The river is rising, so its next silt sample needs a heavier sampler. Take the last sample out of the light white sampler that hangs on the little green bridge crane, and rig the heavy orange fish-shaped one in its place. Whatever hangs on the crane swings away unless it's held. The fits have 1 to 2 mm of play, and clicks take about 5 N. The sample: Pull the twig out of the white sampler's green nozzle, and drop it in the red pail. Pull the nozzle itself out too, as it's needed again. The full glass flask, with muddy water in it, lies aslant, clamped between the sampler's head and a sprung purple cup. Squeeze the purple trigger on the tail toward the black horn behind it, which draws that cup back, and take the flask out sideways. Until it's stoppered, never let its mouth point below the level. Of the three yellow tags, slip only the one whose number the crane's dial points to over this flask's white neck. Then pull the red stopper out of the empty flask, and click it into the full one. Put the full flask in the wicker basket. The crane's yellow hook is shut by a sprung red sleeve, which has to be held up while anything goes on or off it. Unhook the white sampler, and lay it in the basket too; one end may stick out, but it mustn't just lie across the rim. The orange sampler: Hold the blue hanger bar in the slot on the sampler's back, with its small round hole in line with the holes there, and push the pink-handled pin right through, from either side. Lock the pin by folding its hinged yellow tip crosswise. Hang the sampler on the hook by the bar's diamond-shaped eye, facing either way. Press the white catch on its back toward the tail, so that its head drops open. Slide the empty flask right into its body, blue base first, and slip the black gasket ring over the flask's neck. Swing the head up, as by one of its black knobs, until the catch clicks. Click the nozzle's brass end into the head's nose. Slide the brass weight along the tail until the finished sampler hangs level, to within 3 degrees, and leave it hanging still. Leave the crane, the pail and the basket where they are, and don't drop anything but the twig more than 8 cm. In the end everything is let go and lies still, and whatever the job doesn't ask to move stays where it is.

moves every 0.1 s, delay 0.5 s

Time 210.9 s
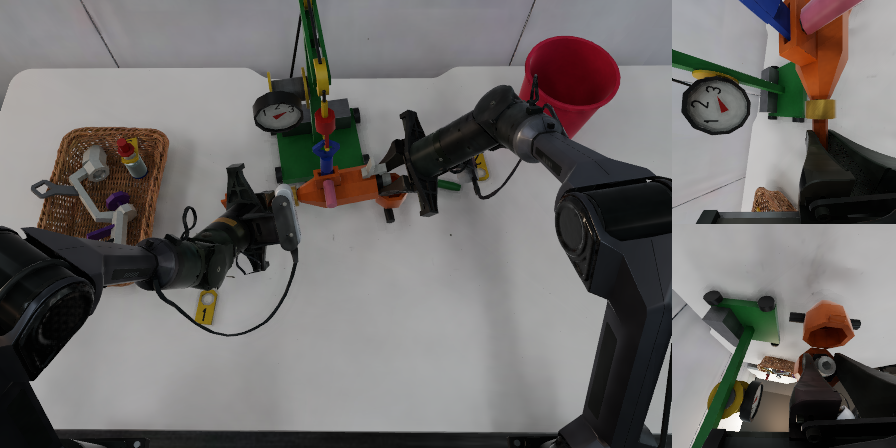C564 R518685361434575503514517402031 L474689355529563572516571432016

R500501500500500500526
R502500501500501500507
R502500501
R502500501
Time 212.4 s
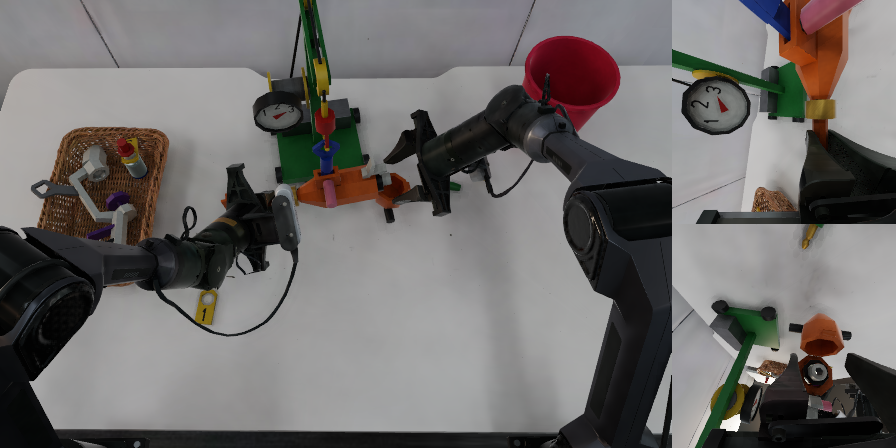C564 R524686361438578505516519403062 L474689355529563572516571432016

R513500491527489479500
R511499492528488481500
R508499493529486485500
R505499493530484488500
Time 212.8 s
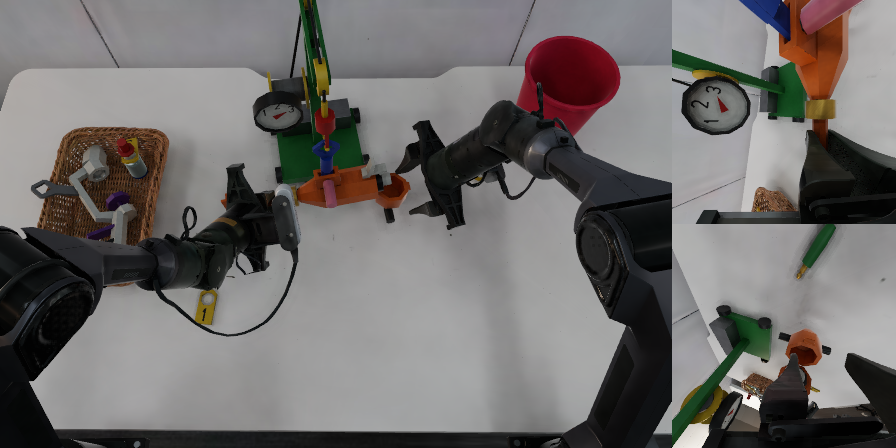C564 R529687357453588513528529408062 L474689355529563572516571432016

R499500493530479493500
R493500493530475497500
R486500495529470501500
R482501496527467504500
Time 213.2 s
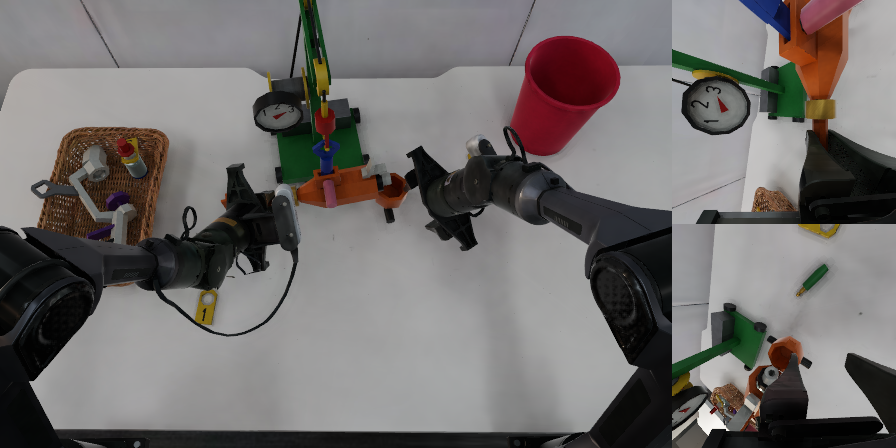C564 R534689352475590536551543426062 L474689355529563572516571432016

R480503495522468506500
R480504493518470507500
R483502494514476506500
R486501495511481504500
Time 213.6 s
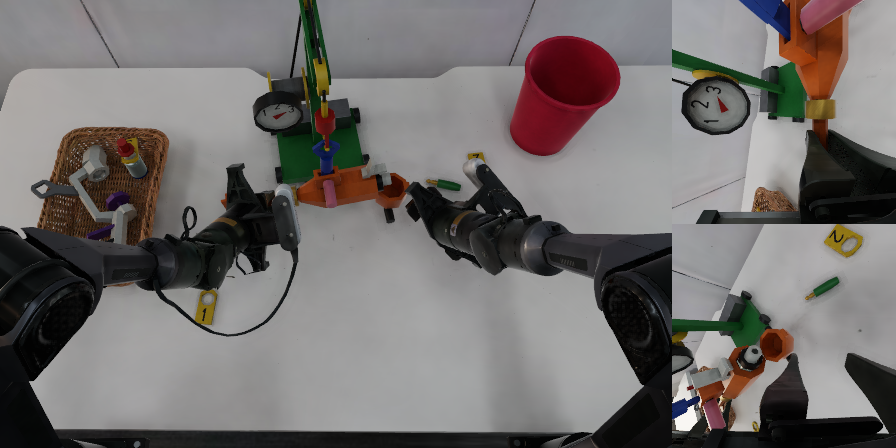C564 R535692348471578555569557456062 L474689355529563572516571432016

R491499496507489502500
R495499498504494501500
R498498500502498501500
hold
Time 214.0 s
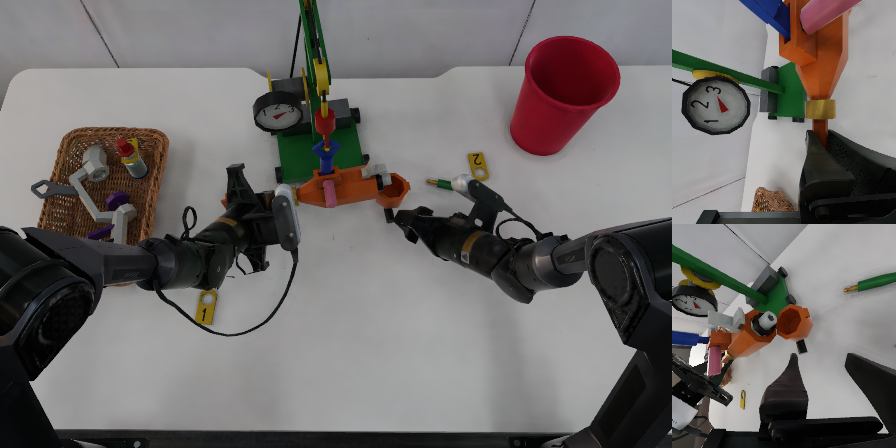C564 R530694346448562558574567495062 L474689355529563572516571432016

hold
hold
hold
hold
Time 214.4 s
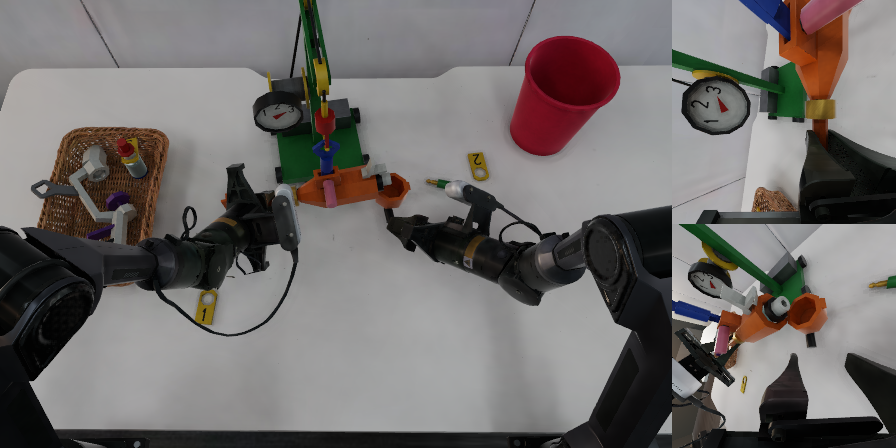C564 R527694345439557555572569508062 L474689355529563572516571432016

hold
hold
R495504506501500501472
R490508512502500501472
R488509516502501501485
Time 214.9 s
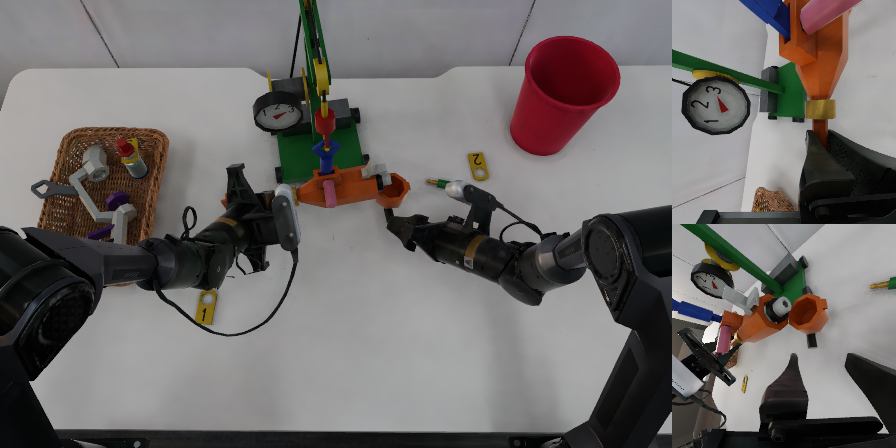C564 R527694345439556555572569509062 L474689355529563572516571432016

R486507518
R486506517
R486506515
R491504510
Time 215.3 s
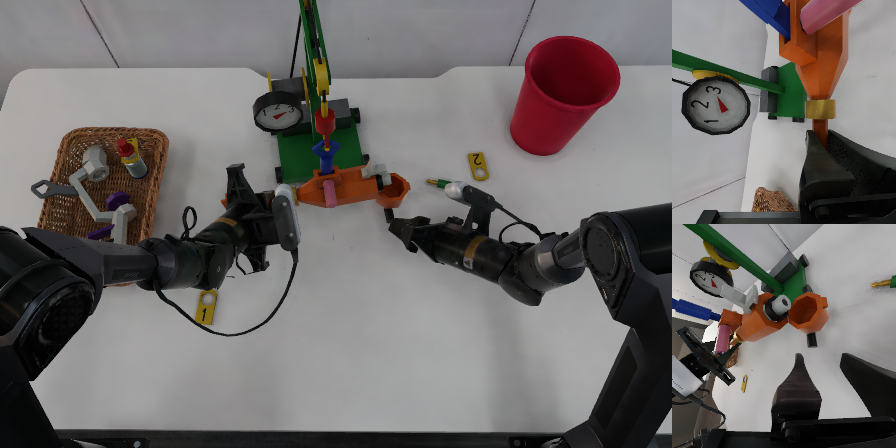C564 R527695345438556555571569509043 L474689355529563572516571432016

R495501506
R498500504
R498499504
R498499503
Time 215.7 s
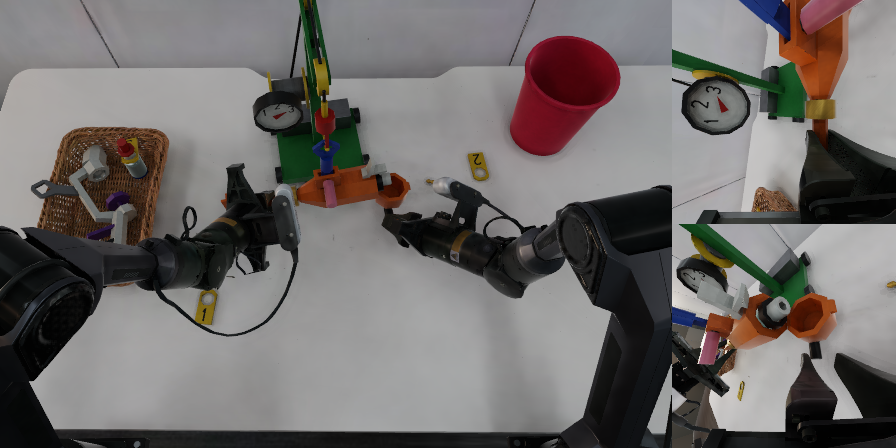C564 R523699350438555556571570510035 L474689355529563572516571432016

R498499503
R499499502
hold
hold
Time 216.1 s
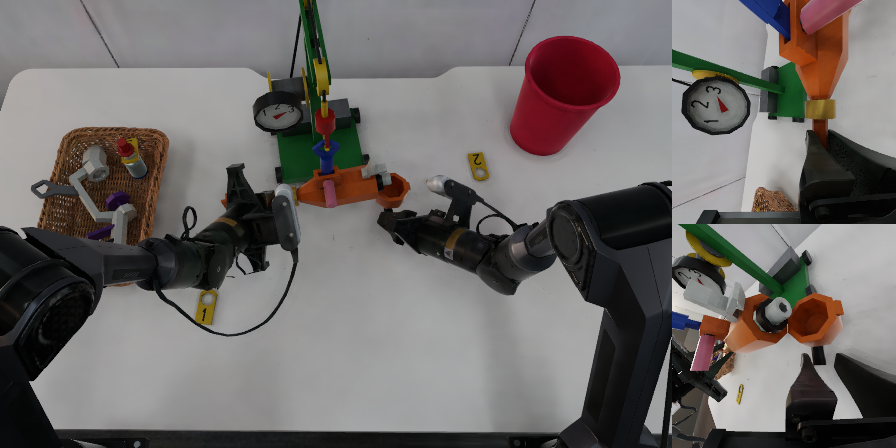C564 R522700351438555556571570510035 L474689355529563572516571432016

hold
hold
R500500500500500500466
R500500500500500500466
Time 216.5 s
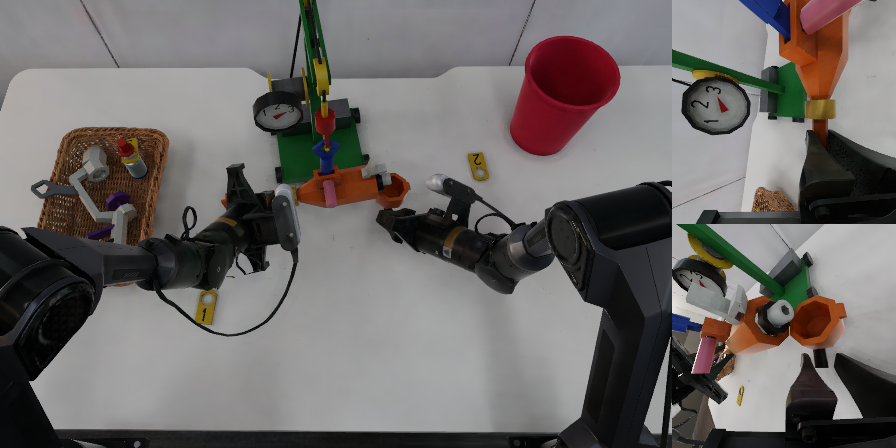C564 R521699352438554557571570510035 L474689355529563572516571432016

R500500500500500500481
R502501500500500500488
R502501500500500500488
R501501500500500500487
hold
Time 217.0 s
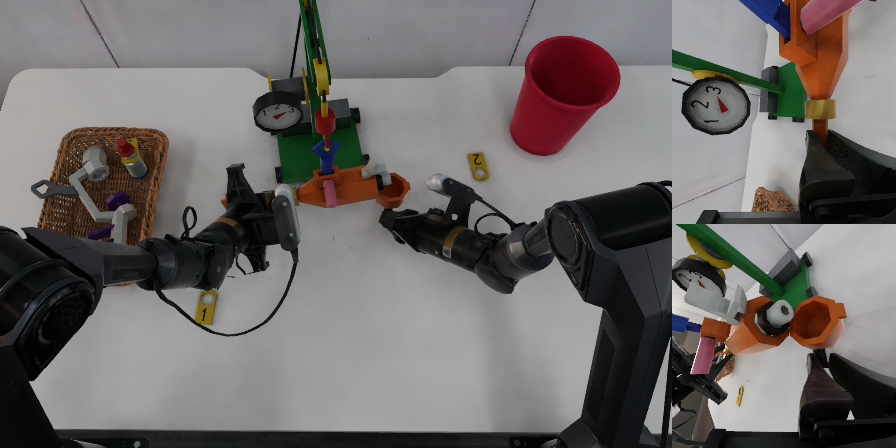C564 R521700352438555557571570510020 L474689355529563572516571432016

hold
R503499500
R505498500
R509494501
R513491501
R514486501
R514483501
R511480500
R508477500
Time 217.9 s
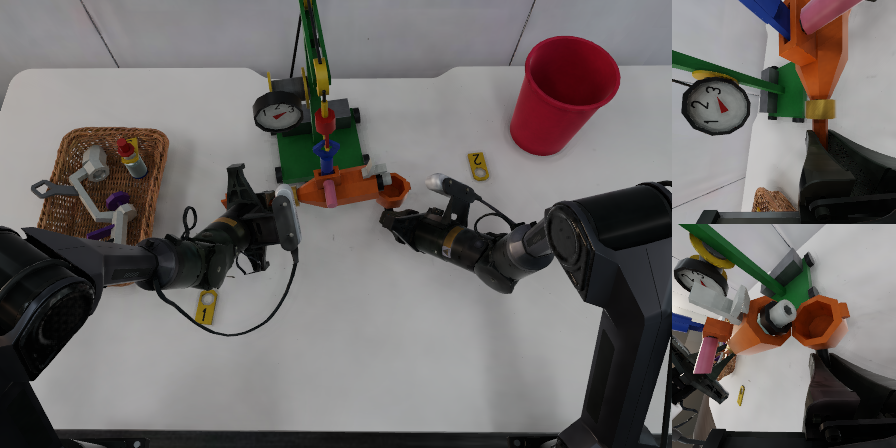C564 R521699352438554556570570510014 L474689355529563572516571432016

R504477499
R500476499
R496478498
R493479498
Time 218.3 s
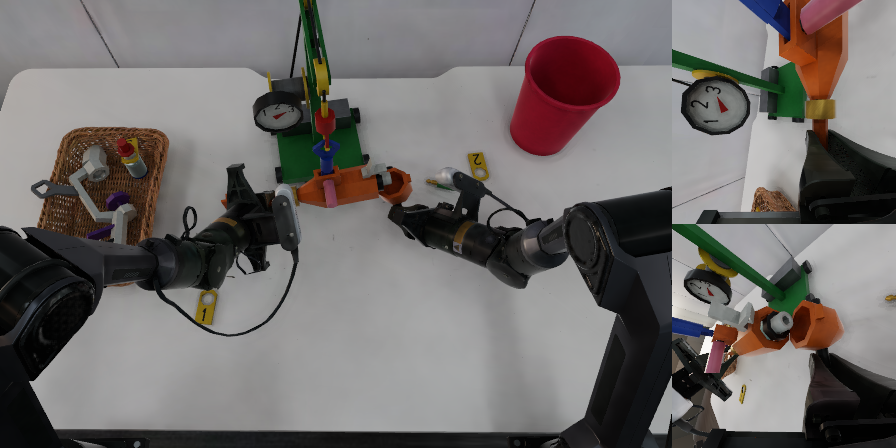C564 R524696353438554556571570511014 L474689355529563572516571431016

R490482498 L502499500
R485484498 L505499500
R482485498 L507499501
R479487497 L509499500
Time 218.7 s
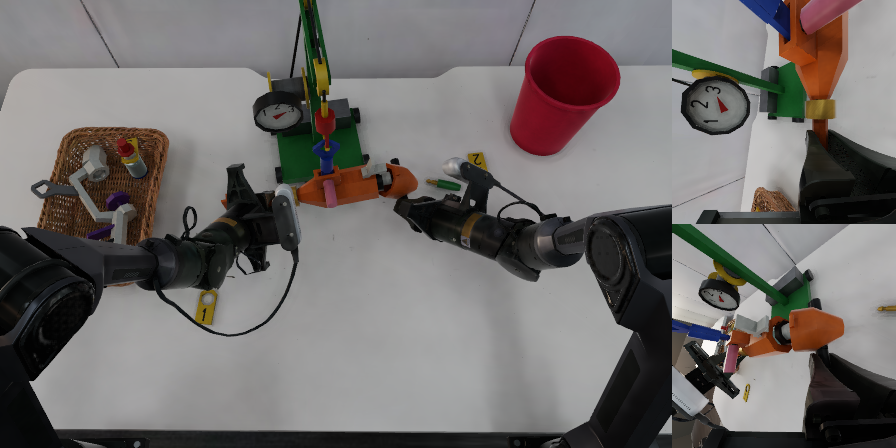C564 R526690353438555556571569511014 L474689355529563572516571431016

R479487497499501504490 L511499500
R479487497499500505490 L512498500
R481488497499500506490 L513498500
R482488497499500507490 L514498499
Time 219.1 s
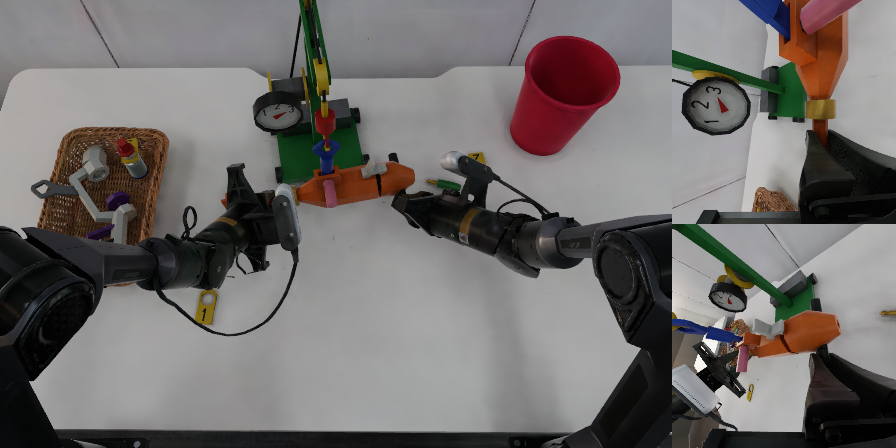C564 R525686353440556557573568511014 L474689355529563572516571432016

R482488497500500507490 L514498499500503499490
R482488497500500507490 L514498499500503499490
R489492498500500507490 L511498498500503498490
R496495498499499508490 L509498497500503498490
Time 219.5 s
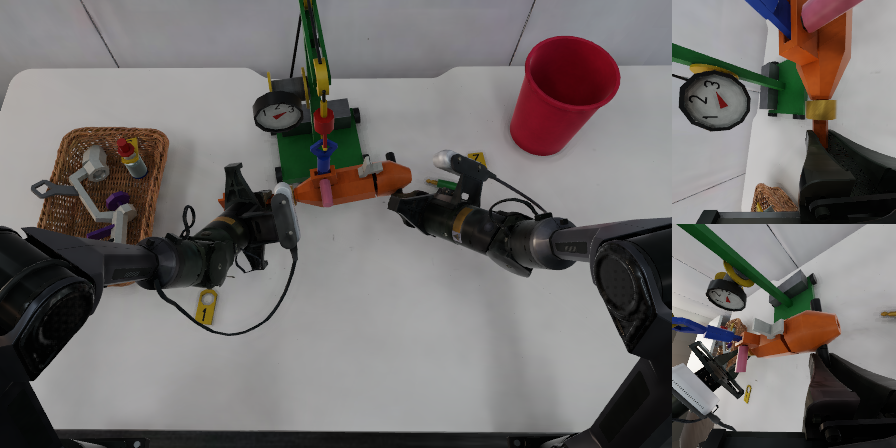C564 R524685353442558557576565510014 L473689355527564572517571432016

R501497499500499508490 L506499497500502498490
R505499500500499507490 L504499497
R503498501501499505490 L503498497
R500496500501499503490 L503498498
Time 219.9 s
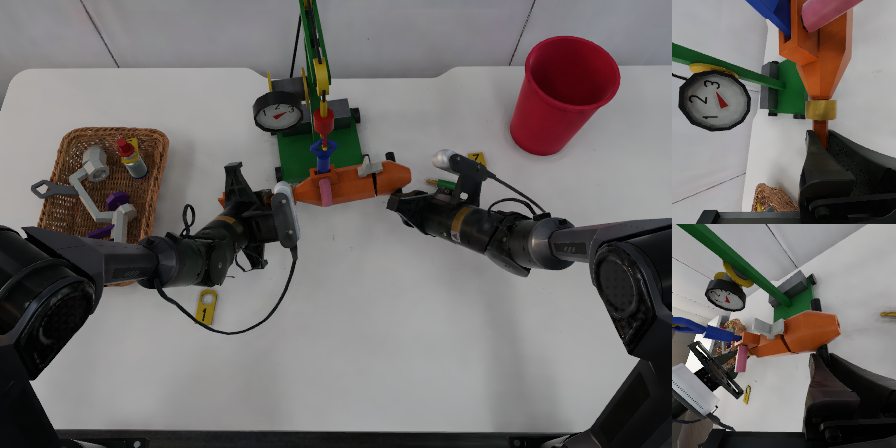C564 R523685353443558558576564510014 L473689356526564572517571432016

R498494501502499502490 L503497499
R498493501502499502490 L503497499
R498493501502499502490 L503497499
R498493501502500503490 L502497499
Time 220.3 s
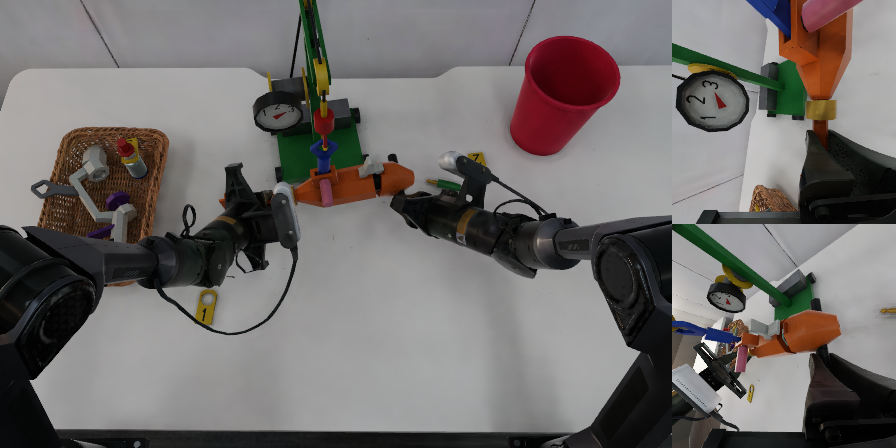C564 R525686352440557557573568509014 L473689355528564572518570431016

R498494501 L502497499
R498494501 L502497500
R498495501 L502498500
R499496501 L502498500
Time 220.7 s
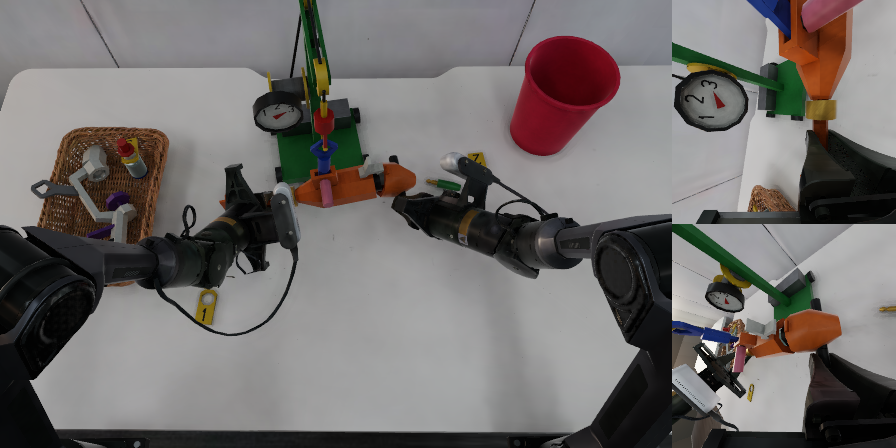C564 R525687352440557556572569508014 L473690355528564572518570431016

R499496501 L502498500
R499497501 L502498500
R499498501 L502498500
R499498501 L501499500
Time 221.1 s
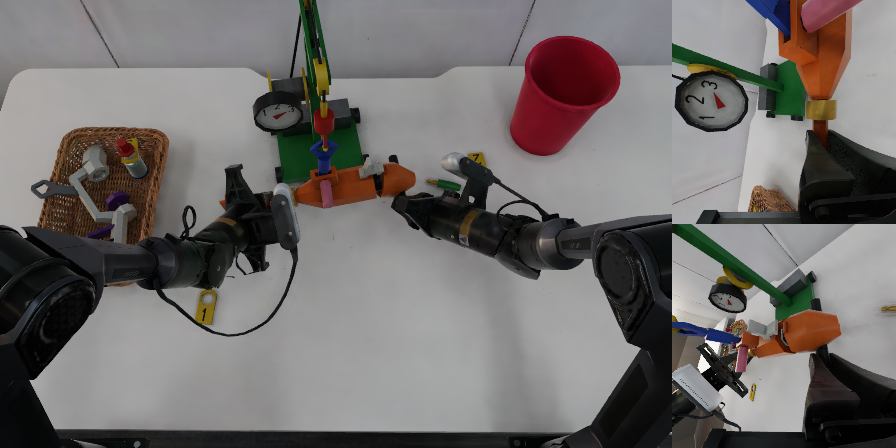C564 R525686352439555556571570509014 L473689355528564572518570431016

hold
hold
hold
hold
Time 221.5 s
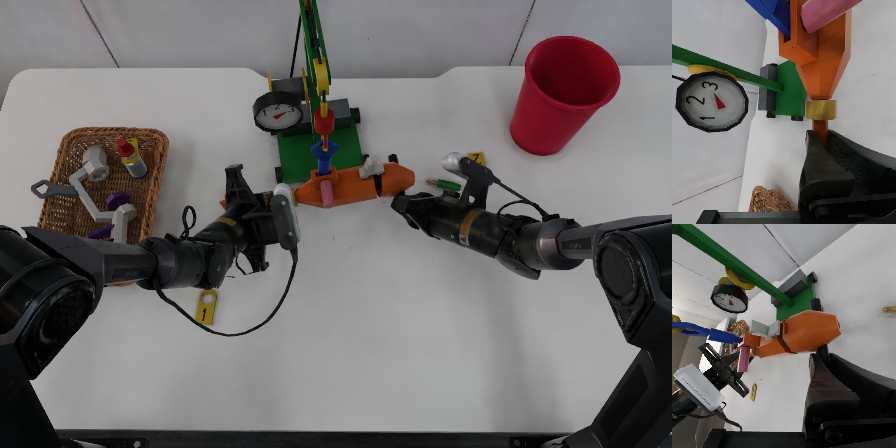C564 R525686352438555557571570509014 L473689355528564572517570431016

R497498501501500492490 L503499500
R493497500502500484490 L505499500
R490497500503501479490 L506499501
R486497500502501478490 L508499501
R483495499502501482490 L510499501
R481494498501501486490 L512499501
R481495497500500492490 L513499501
R481496497500500495490 L513499500
R482497497 L514499500
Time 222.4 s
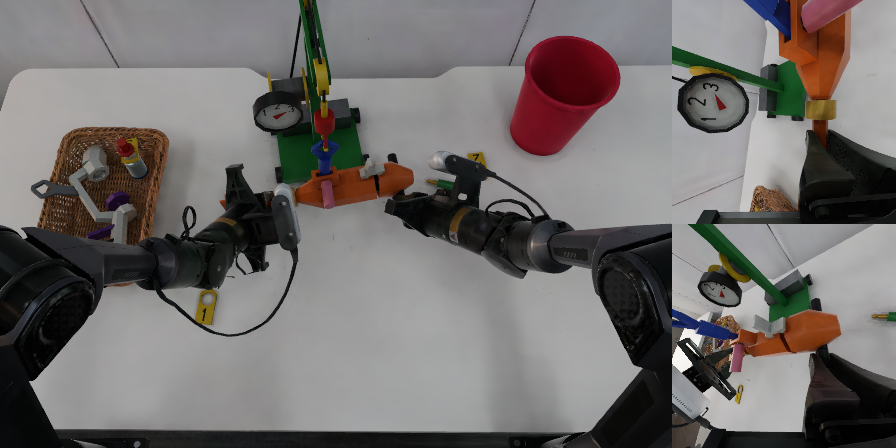C564 R524685352447562558581558511014 L473689355528564572517570431016

R482497496 L514499500
R482496496498500504490 L514499499
R482496496498499505490 L514499499
R489498497498499510490 L511499499
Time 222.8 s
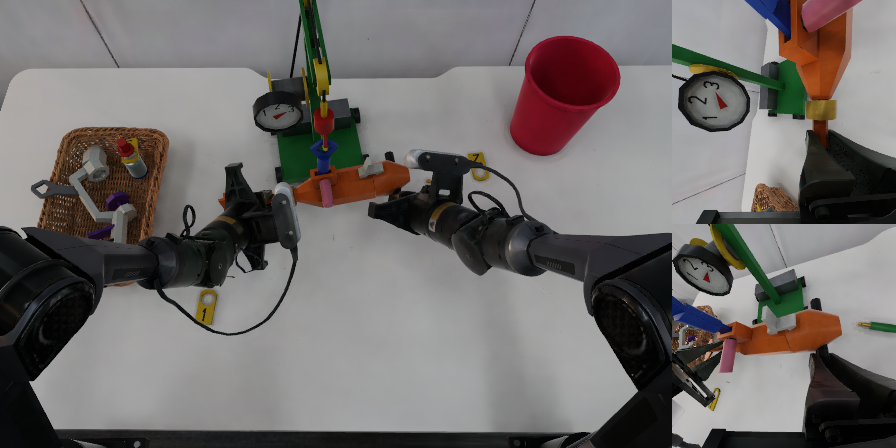C564 R523685352463571560592537512014 L473689355526564572517571431016

R496501498497499515490 L507500498
R502502499497499518490 L505500498
R507504500497499518490 L502500498
R503504500498499513490
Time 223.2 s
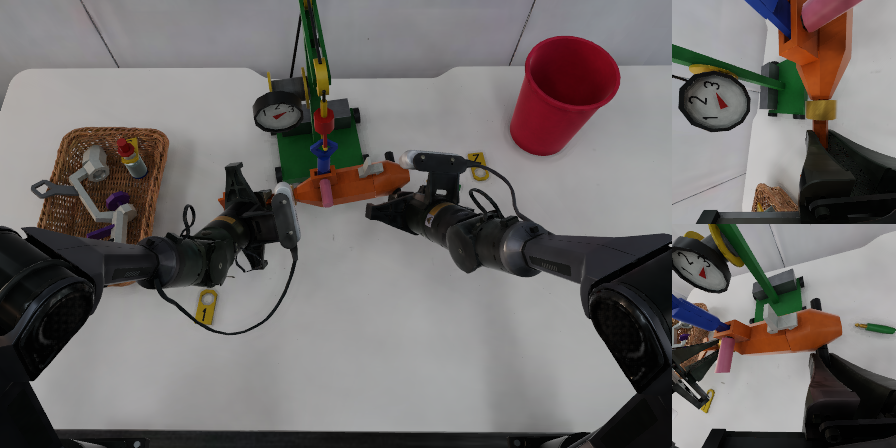C564 R523685352466572561593534512014 L473689356526564572516571431016

R501503501499499507490
R500502501
R500502501
R500502501 L498501500
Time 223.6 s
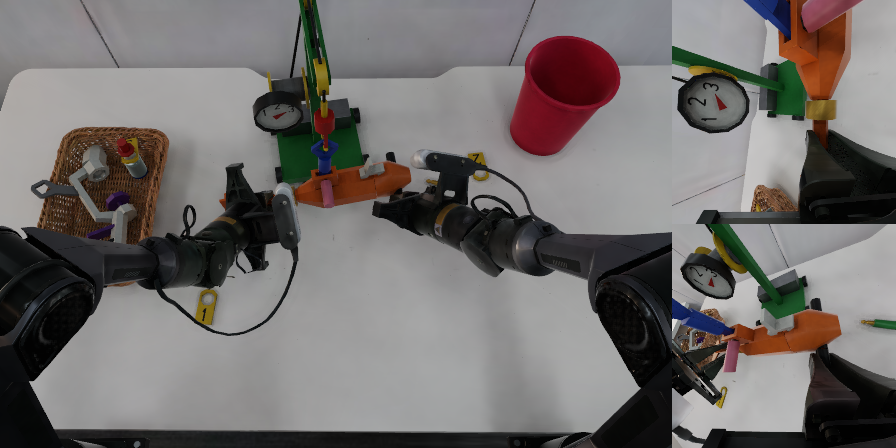C564 R524685352457568559588546512014 L474689355528564572516570431016

R501502501 L498501500
R501502501
R501502501
hold
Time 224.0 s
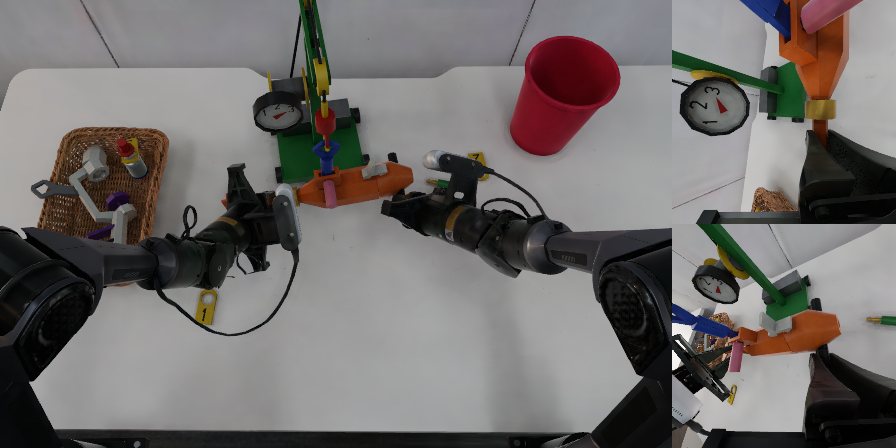C564 R525685352451565559584552512014 L474689355529563572516571431016

hold
hold
hold
R501501500499501500540
